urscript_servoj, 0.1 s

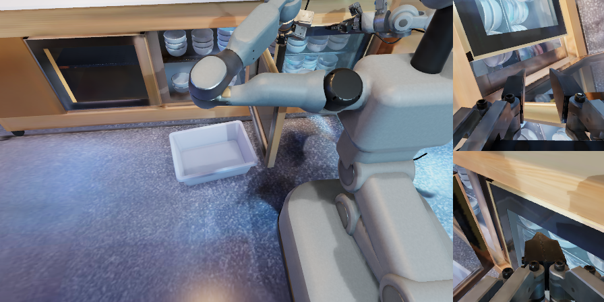R joints -132 -39 98 116 106 -12 19, 574 6 625, 68 61 -41, 67 -74 0, 0. L joints 118 5 -111 -128 -9 23 68, 447 236 638, 62 -24 -75, -69 28 -66, 23. Camera -556 560 1198, 63 -6 -77, -10 -100 0
servoj([-2.3037, -0.6751, 1.7180, 2.0187, 1.8454, -0.2130, 0.3281]) # right
rq_move(255) # right
servoj([2.0647, 0.0841, -1.9313, -2.2383, -0.1624, 0.4001, 1.1852]) # left
rq_move(196) # left

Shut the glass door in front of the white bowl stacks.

servoj([2.1215, 0.0454, -1.8729, -2.2734, -0.1202, 0.3780, 1.1236]) # left
rq_move(194) # left
